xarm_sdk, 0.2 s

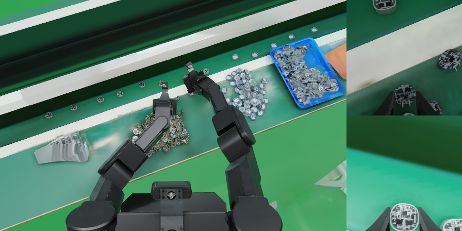R 677 -74 8, 62 45 -65, 58 -81 0, 28. L 531 26 29, 50 -4 -87, -6 -100 1, 22. Camera 27 -2 1226, 35 0 -94, -2 -100 0
right.set_servo_cartesian([676.6, -74.2, 7.8, -179.7, -49.5, 35.4])
right.set_gripper_position(234)
left.set_servo_cartesian([531.3, 25.9, 29.3, 179.1, -30.1, -2.7])
left.set_gripper_position(190)

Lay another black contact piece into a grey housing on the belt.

right.set_servo_cartesian([676.7, -72.6, 7.8, -179.8, -49.6, 35.6])
right.set_gripper_position(190)
left.set_servo_cartesian([529.5, 25.1, 28.3, 179.2, -30.0, -2.9])
left.set_gripper_position(196)
